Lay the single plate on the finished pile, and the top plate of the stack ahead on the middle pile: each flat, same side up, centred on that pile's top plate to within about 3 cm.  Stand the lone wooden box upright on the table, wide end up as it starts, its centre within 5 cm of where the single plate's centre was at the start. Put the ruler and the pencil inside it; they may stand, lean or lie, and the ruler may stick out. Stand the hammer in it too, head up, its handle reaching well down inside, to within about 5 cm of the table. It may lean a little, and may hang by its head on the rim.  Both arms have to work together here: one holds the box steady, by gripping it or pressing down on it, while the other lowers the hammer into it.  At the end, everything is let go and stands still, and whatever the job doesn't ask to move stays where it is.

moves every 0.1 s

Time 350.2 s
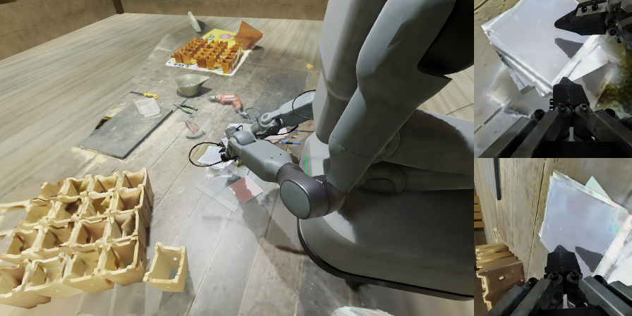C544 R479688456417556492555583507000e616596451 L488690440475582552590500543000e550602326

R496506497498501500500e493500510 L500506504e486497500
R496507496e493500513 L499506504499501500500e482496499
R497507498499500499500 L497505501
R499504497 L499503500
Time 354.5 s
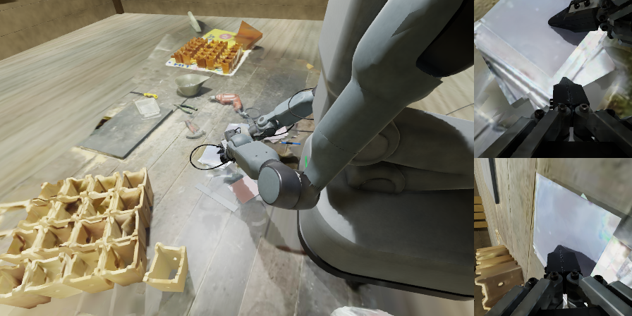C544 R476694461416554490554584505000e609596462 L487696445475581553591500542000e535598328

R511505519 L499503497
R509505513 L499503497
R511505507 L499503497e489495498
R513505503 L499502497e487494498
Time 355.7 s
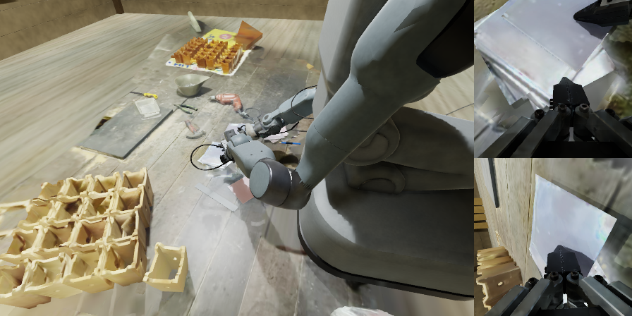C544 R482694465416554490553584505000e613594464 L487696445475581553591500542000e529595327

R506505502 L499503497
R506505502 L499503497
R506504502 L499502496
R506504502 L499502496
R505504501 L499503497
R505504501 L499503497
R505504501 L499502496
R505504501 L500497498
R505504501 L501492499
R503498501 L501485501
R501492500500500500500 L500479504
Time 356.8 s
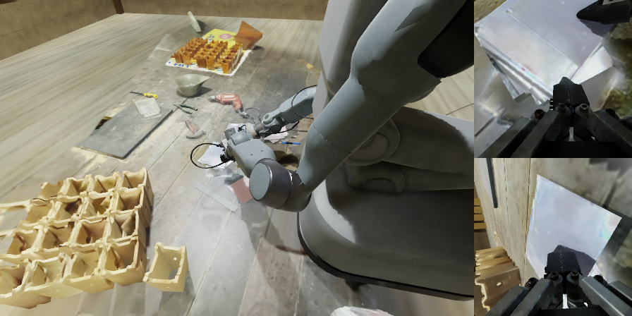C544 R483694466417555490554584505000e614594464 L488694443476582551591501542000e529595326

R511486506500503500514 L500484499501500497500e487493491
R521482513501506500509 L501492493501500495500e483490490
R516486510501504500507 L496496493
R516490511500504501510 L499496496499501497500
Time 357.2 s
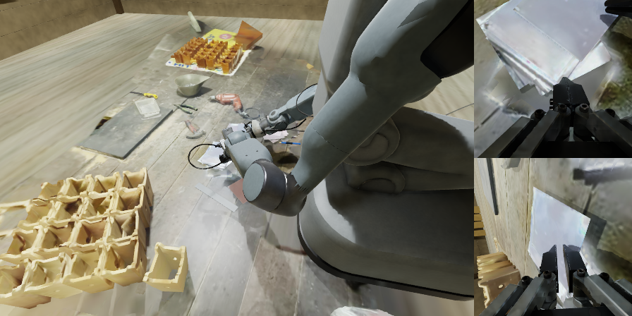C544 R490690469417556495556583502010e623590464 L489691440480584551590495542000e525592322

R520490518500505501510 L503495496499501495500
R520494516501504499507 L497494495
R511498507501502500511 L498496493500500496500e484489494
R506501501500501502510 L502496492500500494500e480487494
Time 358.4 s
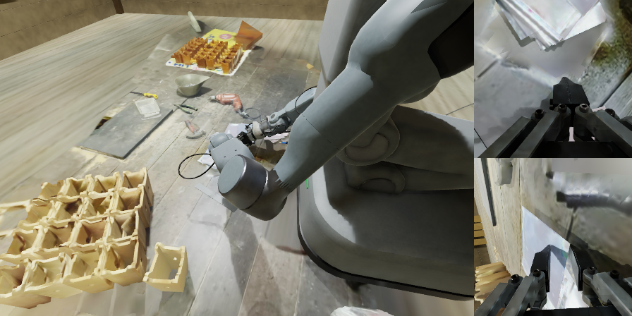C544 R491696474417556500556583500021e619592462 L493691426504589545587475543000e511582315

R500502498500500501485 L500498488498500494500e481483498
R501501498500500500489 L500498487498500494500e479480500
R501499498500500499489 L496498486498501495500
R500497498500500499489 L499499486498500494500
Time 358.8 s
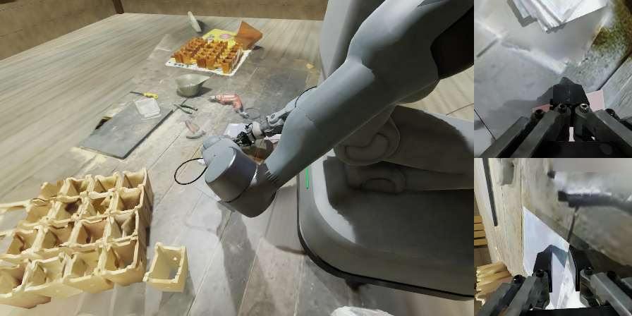C544 R491696474417556500556583500018e620592462 L494690420513590543584467543000e506576314

R500487499 L500499487498500494500
R499479500 L500498488499500494500e483482502
R495473500500499501484 L499499487498500494500e481479503
R492470499500499501486 L497500484497501496500
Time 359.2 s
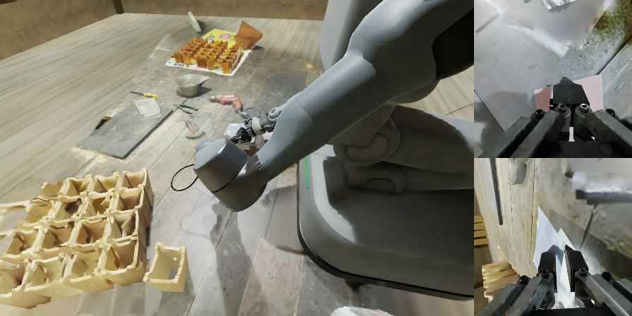C544 R490688474417556500556583500010e623590463 L495690414522589540580460544000e501571314

R488469499500500500489e508496499 L500499486498501495500
R485469499500500500493e506498498 L502499486499500494500e488485503
R488467498500500501495 L499499486498500494500e485483506
R493466498 L498500485497501495500
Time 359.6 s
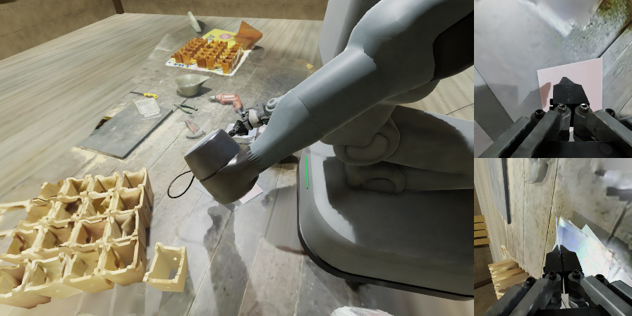C544 R486677473418557500557582499002e626588464 L497690408530587538576454545000e497566315

R504478512500498502500 L499499489498501495500
R512489525500496502500 L500499490499500495500e490488507
R518499530501496500499 L499499492499500496500e488485509
R519500528501496500499 L498500489499501497500
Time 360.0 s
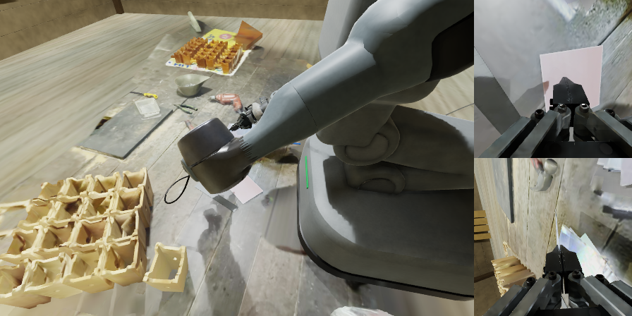C544 R491673482418557495556582502002e630583470 L498690404537585536573449546000e494563317

R519499529500496501499 L499501489499501497500
R519500528500497501499 L499502489499500497500
R519501528501497500499 L500502490499500497500e492489508
R520501529500496500499 L501502489499500497500e490487511
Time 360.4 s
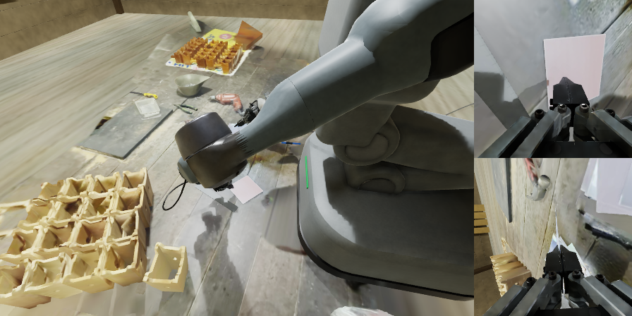C544 R500674492418556490556583505002e632578477 L499691399542584535569445547000e493561318

R518500529500496500499 L499502487498501498500
R518501529501496500499 L499502487499501497500
R519500529501496501498 L501501489499501497500
R519501529501497500498 L500502490499500497500e495494509
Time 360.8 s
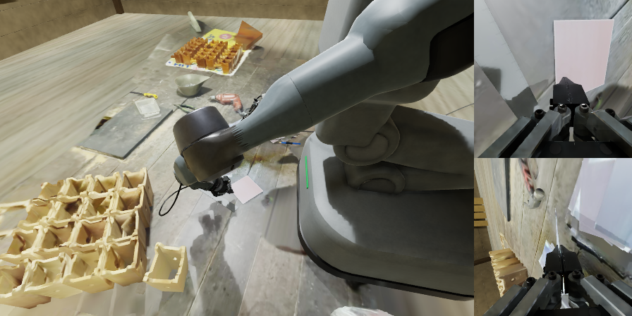C544 R508674503419556485556583509002e631572484 L500692394546582534567443547000e491559320

R520501528500497500498 L501501496e494492511
R519500527500496501498e491483525 L496501497
R517501528501497500498e489483526 L497499501
R511502516 L499498503
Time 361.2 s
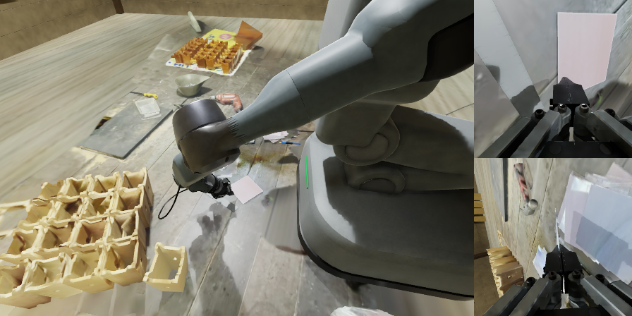C544 R515675514420557482555582512002e629567492 L500693392547582533566442548000e490557323

R507501510499498500498 L499498503e495493508
R507499510499497501498 L499498503e495492509
R506499515e490489516 L499499501
R505499511500499500498e490488517 L499499501
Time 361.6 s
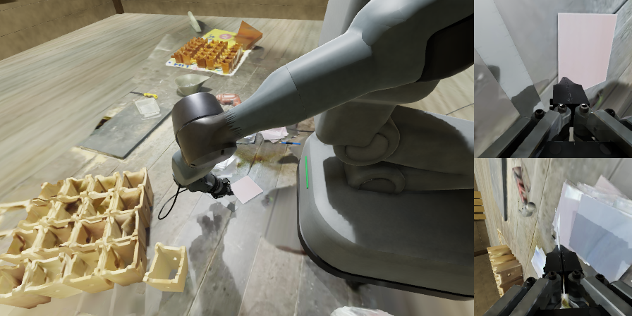C544 R518675517420556480555583512002e626565495 L500693392547582533566442548000e489556325

R505500507500498500498 L500498503
R503499505 L499498503
R502499505500499501498 L499498503e496493508
R501498505e491492511 L499498503e496493509
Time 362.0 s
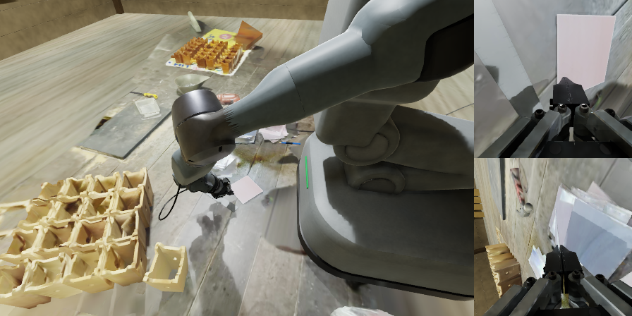C544 R521676520420556479555583513002e625563498 L500693393547581534566442548000e489555326

R501498505500498501498e490491513
R501499504 L500499502
L500498503
R498498500 L500498503
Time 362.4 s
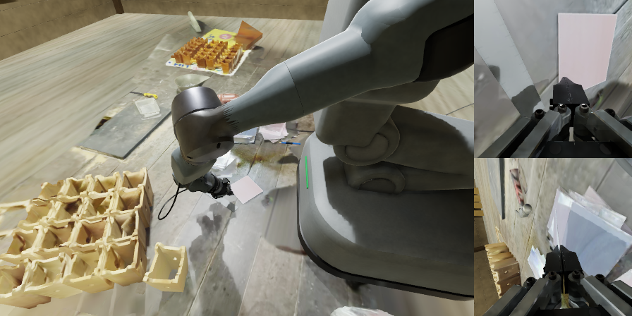C544 R522676522421556478555583514002e622561501 L500693392547582533566443548000e488554327

R497497499 L500498503
R497497499 L500498503
R497497499 L500498503
R497498499 L500499502
R497498498 L500499502
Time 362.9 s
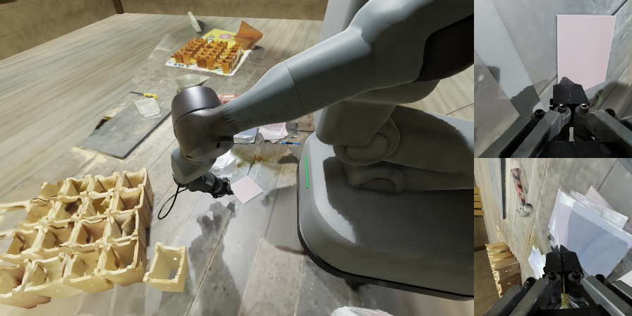C544 R522676522420556477554583514002e622561501 L499692393547582533567442547000e488554327

R498499499
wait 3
R498506502
R497512503
R498512503
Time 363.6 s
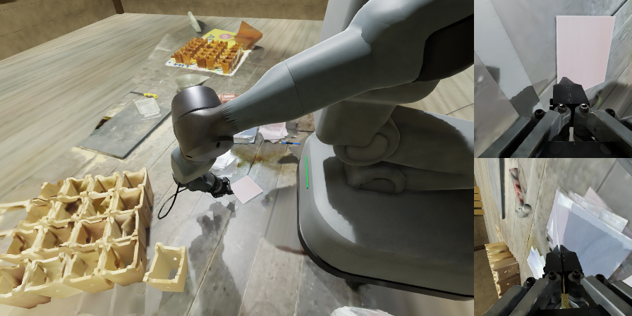C544 R521678522420556477554583515002e620564500 L499692393547582533567442547000e488554327

R500509502
R500505501500500500517e494498504
R500502499500500500517e496496505 Le498497504
R500500500501500499513 Le498497504
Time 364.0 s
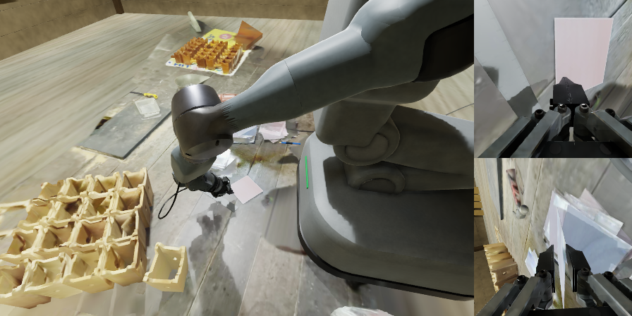C544 R521680523420556477554583515016e618564501 L499692393547581534566442547000e488554328

R500500500 L500501498
L500502498
L500501498
hold
R505507502
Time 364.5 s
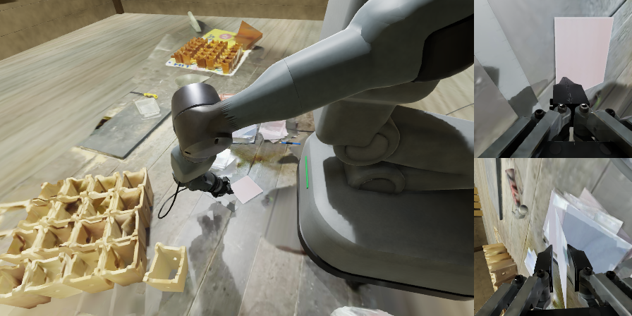C544 R521680523420556477554583515018e617565500 L499692393547582533567442547000e488553328

R511514504
R515522504
R515525505
R513525505
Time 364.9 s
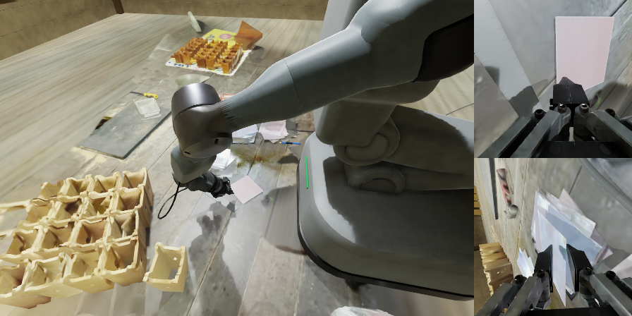C544 R526688524420556477554583515018e613571498 L499692393547582533567442547000e488553328

R512524505
R514513506e485508498
R517503507e495498504
R521493506 Le498497505
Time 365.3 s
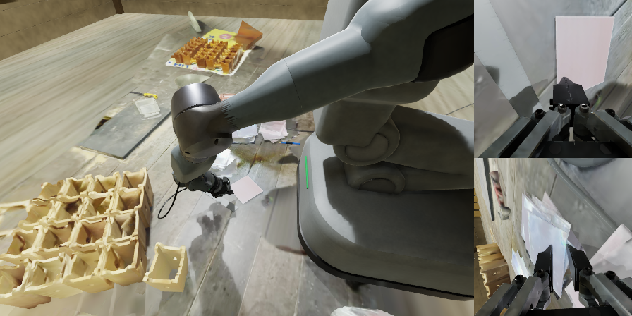C544 R532692526420556478554583514018e610573497 L499692393547582533566442547000e488553328

R521486505 Le498496506
R515482497500499500495
R507480490500499500495
R500488474499497500493 L500499502
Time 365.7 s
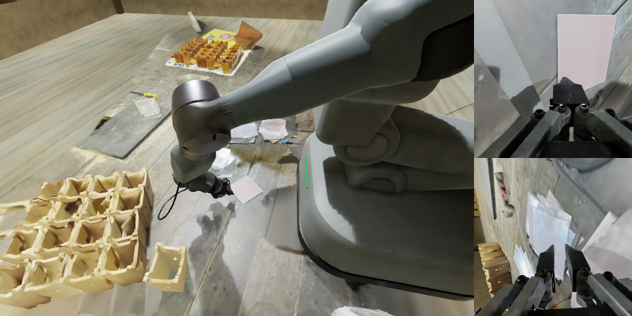C544 R537686526421557478555582515014e617565500 L499693392547582533567442547000e487553329

R496496463499494501500 L500499502
R494500458499493501500
R497501474499496500500e500494504
R498501474499496500500e499494505
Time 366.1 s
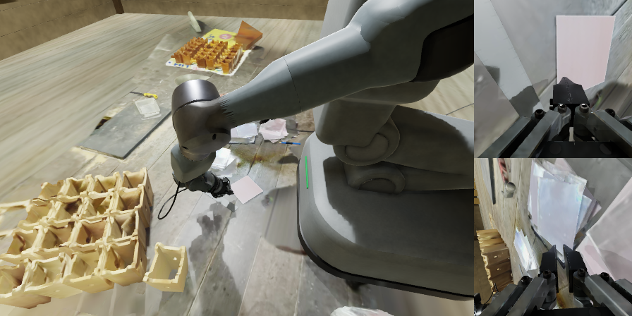C544 R536685513422556472553583519009e620562501 L499692393547582533567442547000e487552329

R497501468500494500500
R495501459499493500500
R498500474499496500500
R498500476499496500500
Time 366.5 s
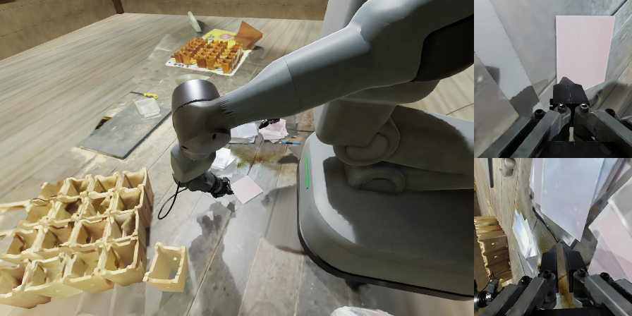C544 R534685501424556466551583522009e620560502 L499692393547582533567442547000e487552329

R498501469500495499500
R496501461500493500500
R498500474499495500500
R497500476499497500500
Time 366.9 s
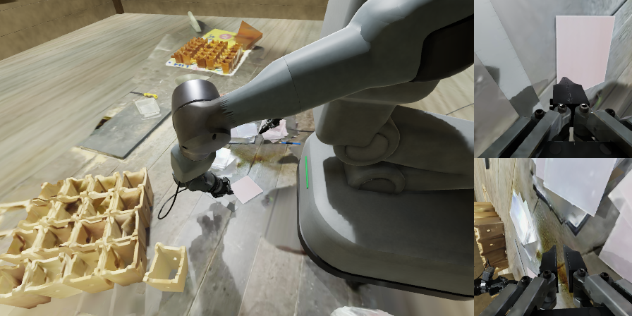C544 R533685490427556461550583526009e620560502 L499692393547582533567442547000e487552329

R496500468500495500500
R496500459499493500500
R498500474499496500500
R496500475500497500491e505504495
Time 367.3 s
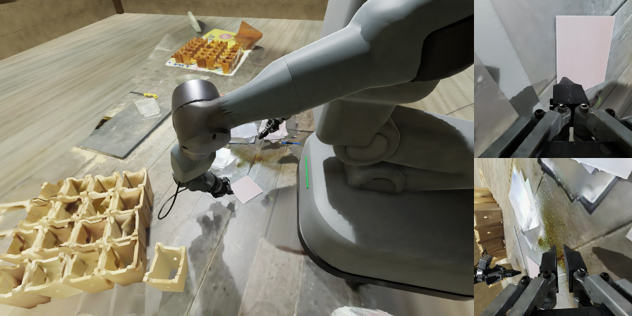C544 R532685479430556456548583529009e620560502 L499692393547582533567442547000e487552329

R496501468500495500491e505505494
R494499460499495501500
R496499477
R496499475499497500500
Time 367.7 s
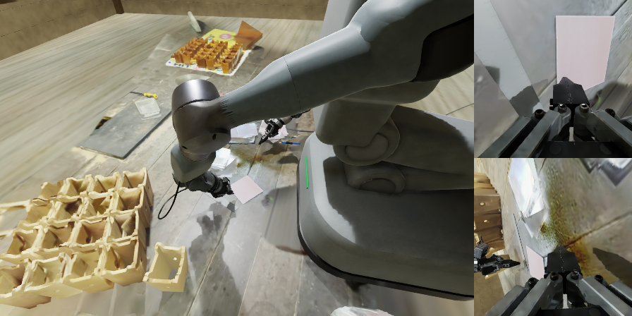C544 R531686467433557452546582532000e622562500 L499692393547582533567442547000e487552329

R496501468500495500500
R494499459499494501500
R496499474499497500500
R496499476499497500500
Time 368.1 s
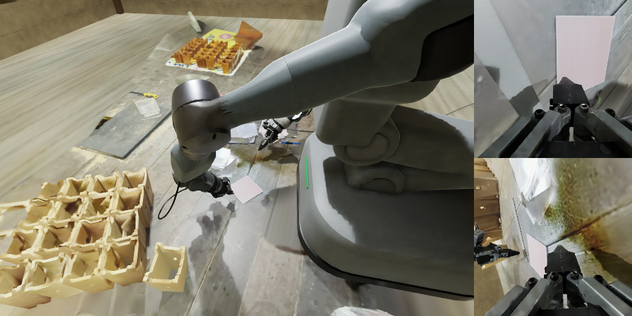C544 R530686456436557448545582535000e621564499 L499692393547582533567442547000e487552329

R495500469500496500500
R494499460499495501500
R496498474499497501500
R496500476500497500500e502508492
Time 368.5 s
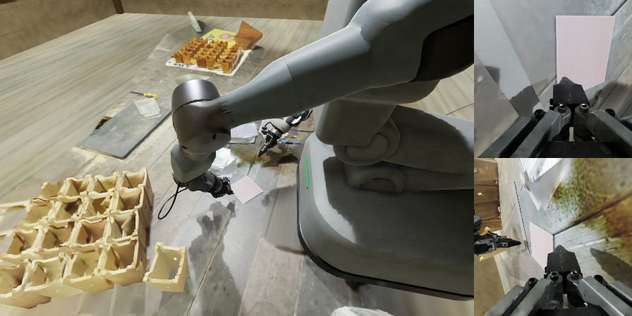C544 R528687444439557445542582538000e621567497 L499692393547582533567442547000e487552329

R496501469500495500500
R494498460499495500500
R496499477
R495500475499497501500 L500503501
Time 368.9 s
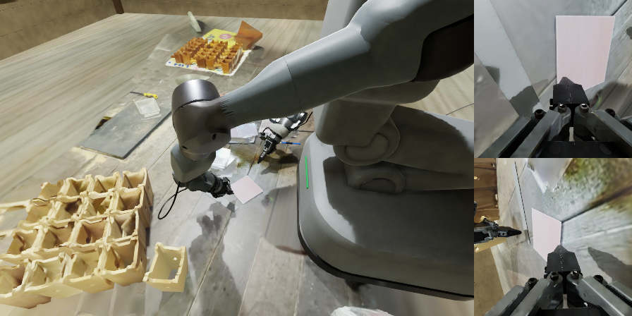C544 R527687433442557441540582540000e621571494 L499692393547582533567442547000e487553330

R496504469500496501500 L500506503
R496504464499496500500 L501508502
R497502477499497500500 L501506500
R497506485500497500500 L500505499
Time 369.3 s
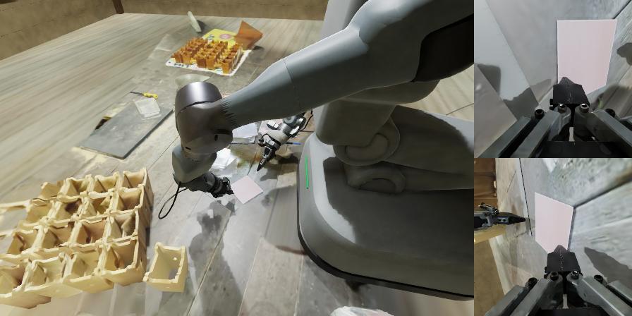C544 R526689422445556438538583542000e619575490 L499694394547582534567442547000e488554331

R498512487 L500505500
R499513487e497513487 L502505500
R500511490500499500500 L502505499
R499508493 L501504499
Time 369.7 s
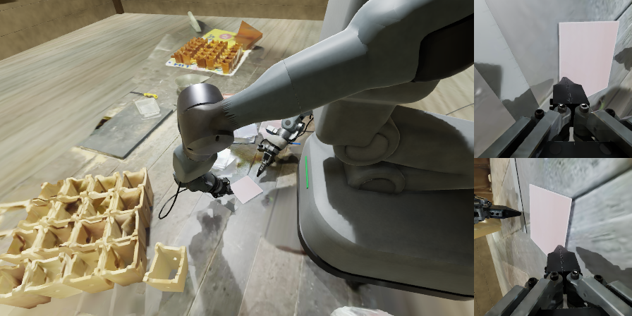C544 R525693418446556438537583543000e618579487 L499695395547582534567442547000e489555332

R498507495500499500500 L501504499
R499506494 L501504499
R499506494 L501503498
R500505494499499500500 L501503498
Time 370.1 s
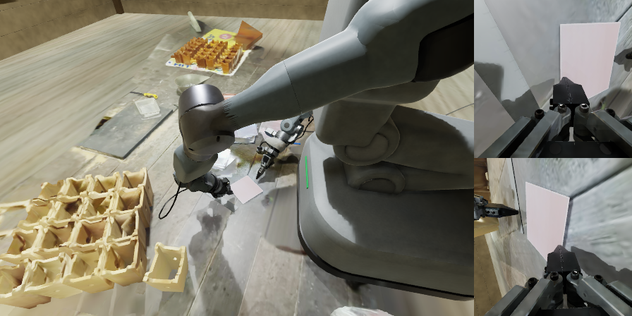C544 R525695416446556437537583543000e617581485 L499696395547582534567442547000e489556333

R500505494 L501503498
R500504497 L502503498
R500501497 L502503498
L502502498
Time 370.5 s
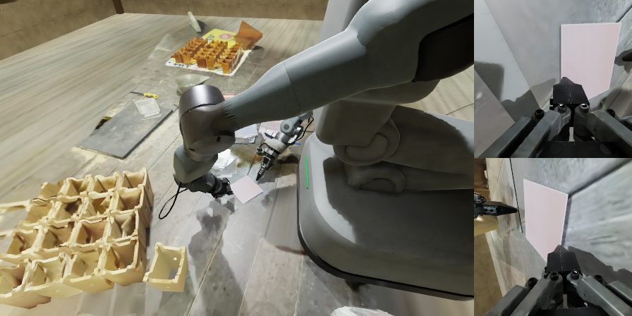C544 R525697415447556436536583542000e616582484 L499696395547582534567442547000e489556333

L502502498
L501502498
L501502498
L502502498
L502502498
L502502498
L502502498
L502502498
L502502498
L501502498
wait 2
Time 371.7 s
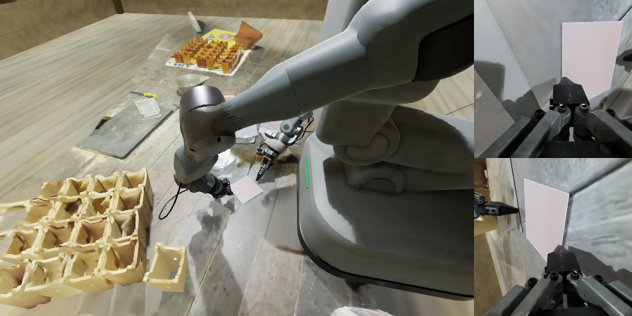C544 R525697415447556436536583542000e616582484 L499697395547582533567442547000e489557333

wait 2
R500503499 L501502499
R499505499 L501504499
R499506499 L501505500
R500506500 L500506500
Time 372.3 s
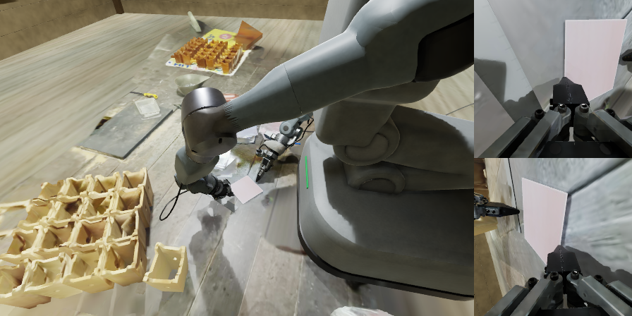C544 R524698414447556436536583542000e615583483 L500698395547582533567442547000e490558333

R500506500 L499505500
R500505501 L499504500
R500504502 L499503501
R501504502 L500504500
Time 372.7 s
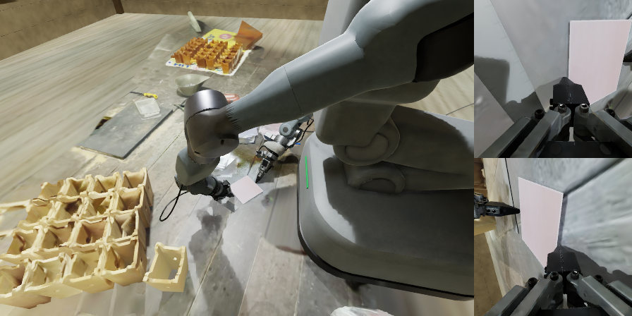C544 R524699414447555436536583542000e614584482 L500700395547582533567442547000e491560334

R501505501 L500504500
R502506502 L499504500
R500500500500500500500 L500500500
R500500500 L500500500
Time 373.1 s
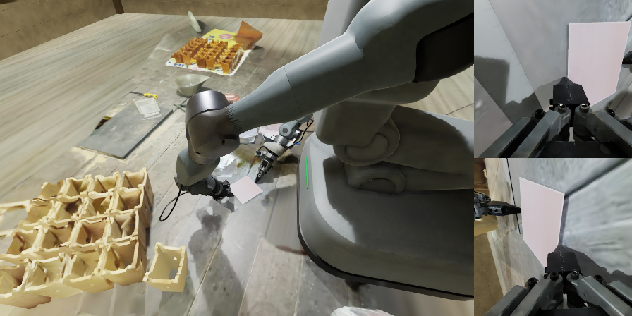C544 R523699413446555436536584542000e614585482 L499700395547581534566442547000e491560335

L500499500
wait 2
R502502503
R504503505501500499500
R504505504
R503506504
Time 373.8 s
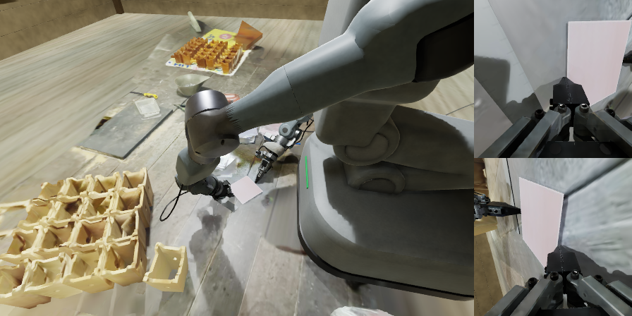C544 R523699413447555436536584542000e614585482 L500700395547582533567442547000e491560335

R500500500500500500500
hold
R500500501
R501500501
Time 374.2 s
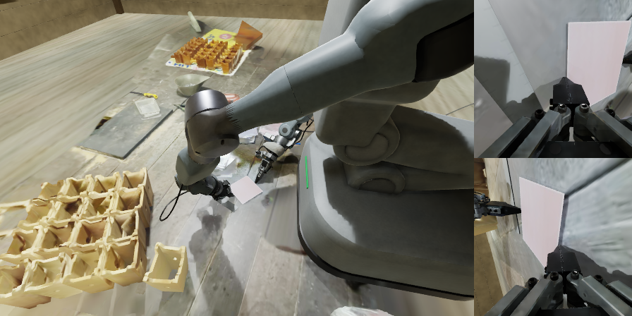C544 R523699413447555436536584542000e613585482 L499700395547582533567442547000e491560335

hold
R498500499
R495500497
R492499496
R492499495
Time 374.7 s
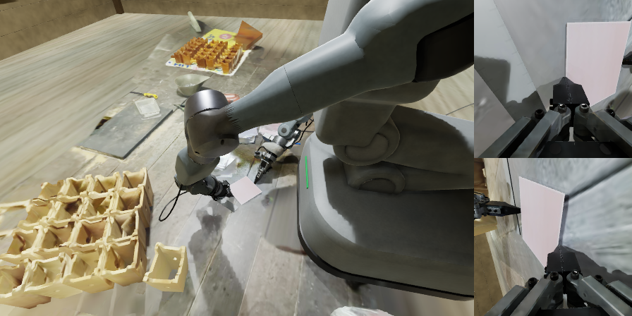C544 R522699412447555436536583542000e613585481 L499700395547582533567443548000e491560334

R494499496 L502500501
R495499497 L504500502
R495494497 L504500502
R493490496 L504500502
